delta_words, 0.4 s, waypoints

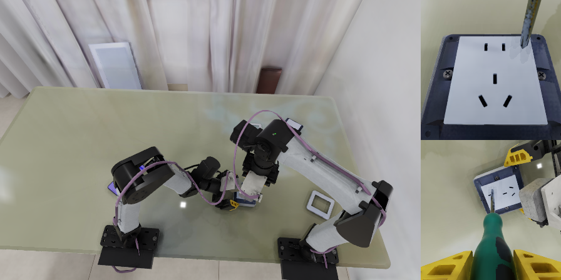R 145 678 286, 1 100 0, -91 0 42, 29. L 102 871 309, 85 52 -9, -9 -2 -100, 86. Camera 895, 0 84 54, 100 0 0

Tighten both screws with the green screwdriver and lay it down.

R left 4 up 6 tipaway 2 ccw 1 tipleft 2 close 29 L right 0 tipaway 0 close 6
